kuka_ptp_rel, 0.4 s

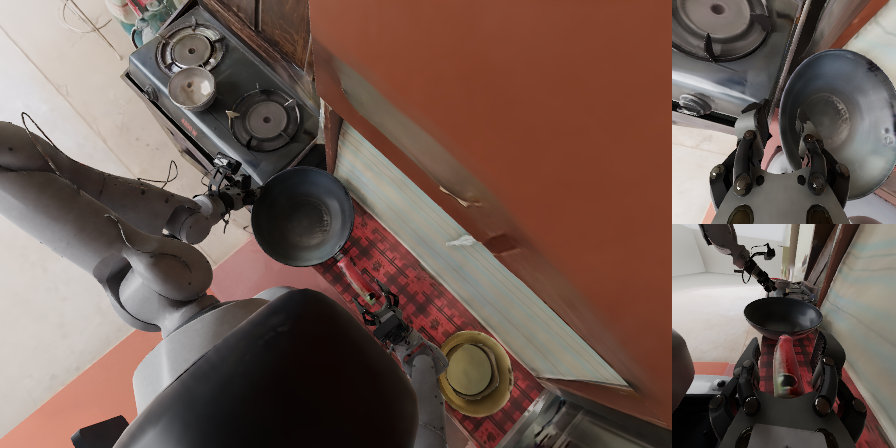R joints -78 -46 47 -101 -79 -41 -31, 269 4 156, 6 99 8, 99 -7 11, 73. L joints 54 23 10 -137 -18 16 40, 237 438 132, 77 13 -63, 33 -92 21, 34. Camera 191 33 1000, 16 18 -97, 74 -67 0

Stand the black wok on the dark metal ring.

R: PTP_REL {A1 0.35, A2 0.07, A3 -0.41, A4 0.33, A5 -0.30, A6 0.11, A7 1.11}
R: GRIP(74.4)
L: PTP_REL {A1 -0.10, A2 -3.10, A3 1.86, A4 -0.98, A5 -2.54, A6 3.46, A7 4.19}
L: GRIP(34.5)
